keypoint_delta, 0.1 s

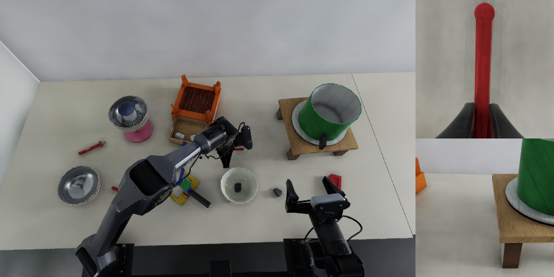R 280 670 187, -8 28 96, 100 1 8, 100. L 56 806 353, 7 98 17, 6 16 -98, 9. Camera 857, -1 90 44, 100 1 0

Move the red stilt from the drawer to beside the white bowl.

L507525500498500504498503487
